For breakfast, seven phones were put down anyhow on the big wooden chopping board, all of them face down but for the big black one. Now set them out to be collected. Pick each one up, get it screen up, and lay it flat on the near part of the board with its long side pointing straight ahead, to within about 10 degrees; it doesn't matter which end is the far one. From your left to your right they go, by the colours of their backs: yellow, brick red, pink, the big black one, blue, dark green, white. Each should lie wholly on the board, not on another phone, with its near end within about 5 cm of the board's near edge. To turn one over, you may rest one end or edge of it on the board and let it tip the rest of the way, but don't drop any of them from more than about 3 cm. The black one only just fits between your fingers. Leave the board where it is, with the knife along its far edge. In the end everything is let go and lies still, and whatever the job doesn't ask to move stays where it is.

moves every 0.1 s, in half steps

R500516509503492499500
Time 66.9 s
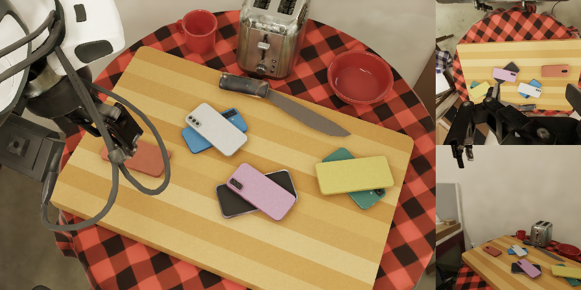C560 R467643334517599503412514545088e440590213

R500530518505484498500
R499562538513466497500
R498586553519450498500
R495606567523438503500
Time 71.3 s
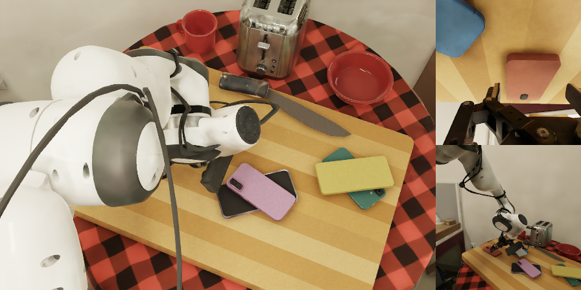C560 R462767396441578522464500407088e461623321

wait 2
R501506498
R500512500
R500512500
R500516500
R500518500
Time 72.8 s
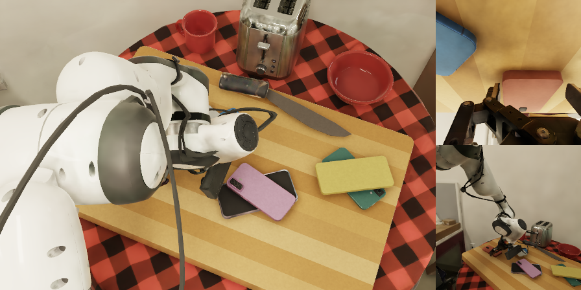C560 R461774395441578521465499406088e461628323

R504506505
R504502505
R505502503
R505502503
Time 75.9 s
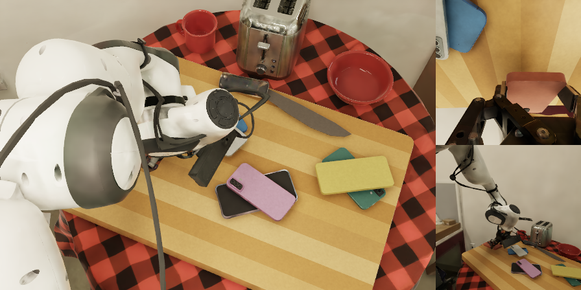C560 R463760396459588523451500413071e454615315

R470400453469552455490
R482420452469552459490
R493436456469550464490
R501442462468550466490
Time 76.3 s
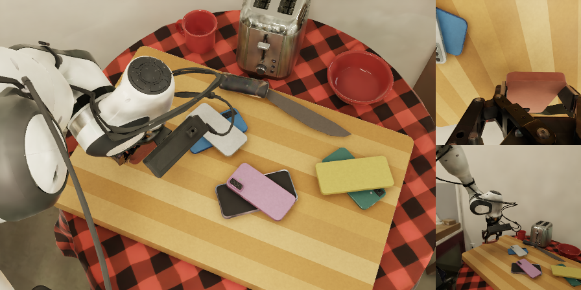C560 R458751391484598513433499425071e440606306

R504444466466554466490
R499446468463556467490
R495448466456558468490
R495454470450560465490
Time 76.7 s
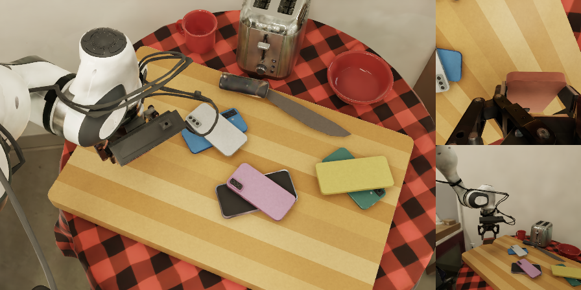C560 R456745385500600495417497444071e429606301

R498458479446562465490
R501460485443562466490
R504464488442560468490
R505466489441558470490
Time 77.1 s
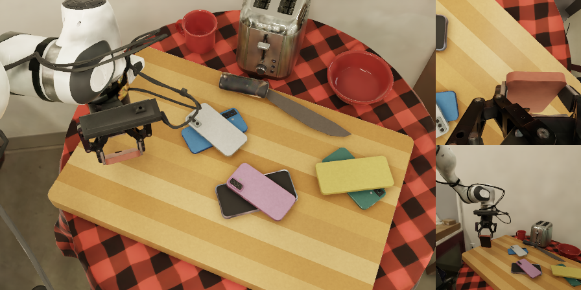C560 R453741379505594465405494470071e424613304

R505468491439558475490
R503470490437558479490
R500474491434556484490
R494476490433556490490
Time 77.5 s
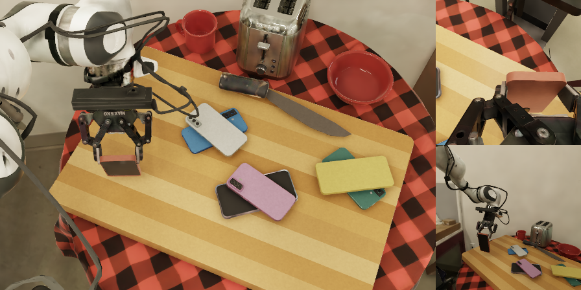C560 R452738374498578437400496498071e429627315

R487480491432556496490
R481482493432556501490
R480488492432554505490
R478492491433552508490
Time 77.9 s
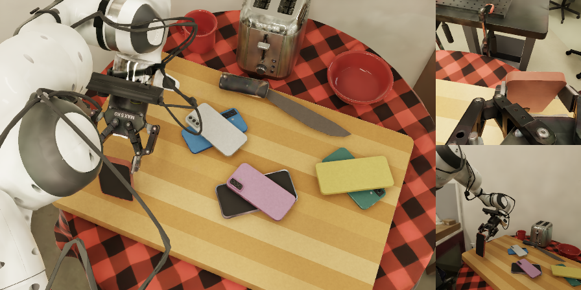C560 R450738370473553419404495528071e444644326

R481502493448534505490
R484510492463518501490
R484510496479504496490
R479504498486498493490
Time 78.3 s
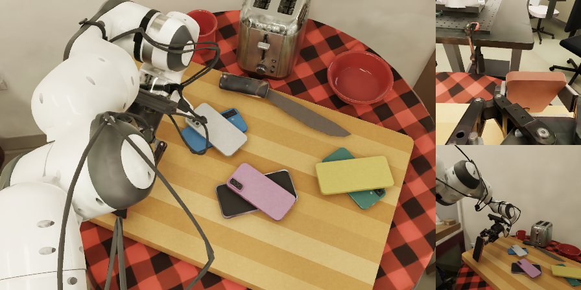C560 R449743368461537416408495540071e455659330

R479496502491498491490
R485494503491500491490
R492492503493500492490
R495492502493502492490
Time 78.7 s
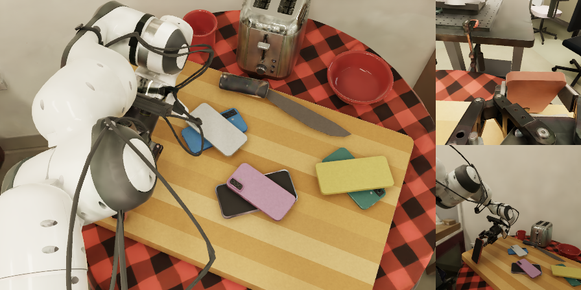C560 R447746368463537415408496538071e455662330

R495486502493502492490
R495484504493502492490
R495484504493502492490
R495484504493502492490
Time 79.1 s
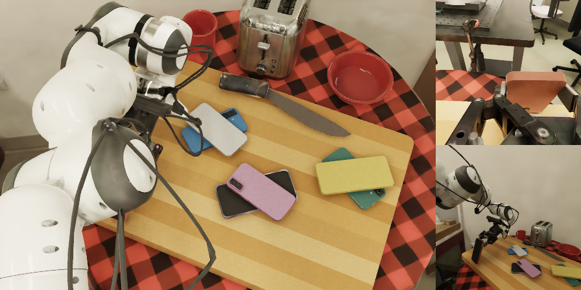C560 R447746368463537415408496538071e455662330

R495484504495504493490
R496484503495504493490
R496484503494502495490
R497484501495502497490
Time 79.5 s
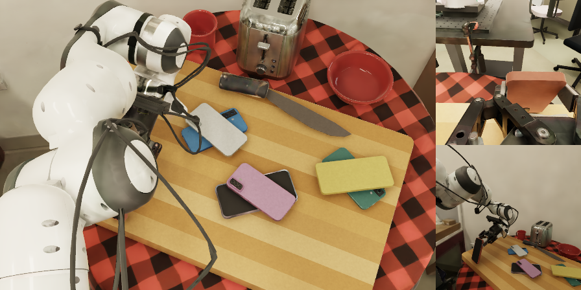C560 R447745368463536414408499539071e456663330

R497488501
R498496499
hold
hold
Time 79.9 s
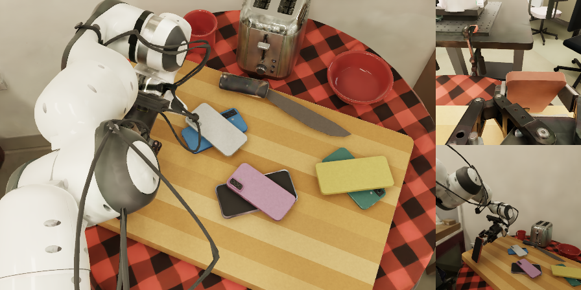C560 R447744368463535414408500539071e456663330

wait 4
R500504500
R498510499
R498516499
R498522499
R499524502
R500524504
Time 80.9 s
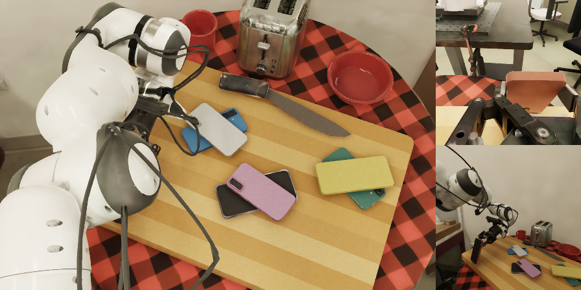C560 R446746368463534414408500539071e456665330

R502518505503500499517
R502514505504500497517
R502512505504500497517
R502512505504500497511
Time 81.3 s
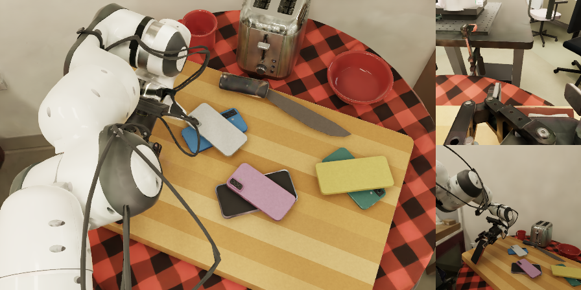C560 R446746368463534414408500539087e457665330

R502512505
R502514505
R502514505
R502514505
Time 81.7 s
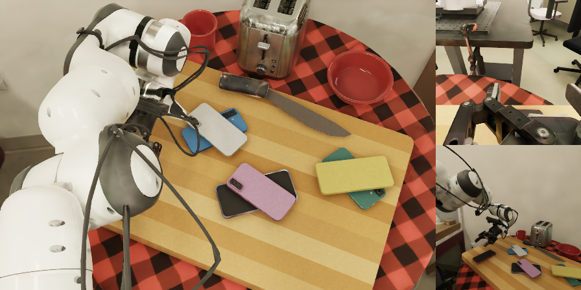C560 R446747368463535414408500539088e457666330

R503512504
R501508503
R501504503
hold
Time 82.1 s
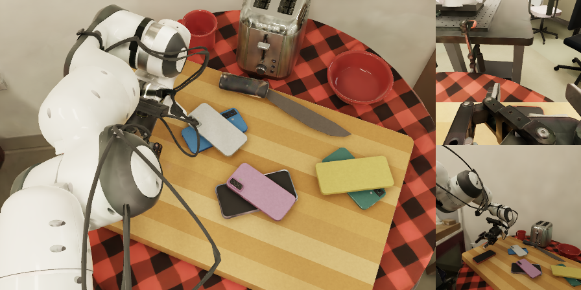C560 R446748368463536414408500539088e457666329

R502490501
R500480500
R507458499
R513438500
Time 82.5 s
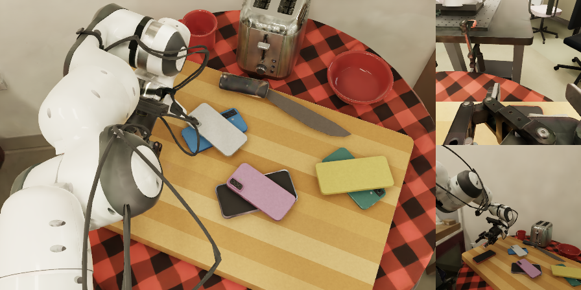C560 R446747369463536414408500539088e457665330

R555426503505500498500
R596422502509498496500
R635438500513476496500
R656460499518454496500
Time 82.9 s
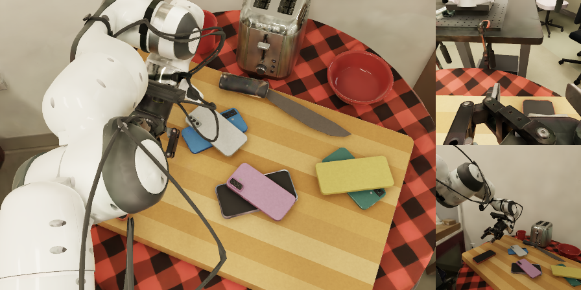C560 R460740371469543415406501535088e459660330

R657484500519434498500
R648500505519420498500
R640506507517412502500
R636506507512408502500
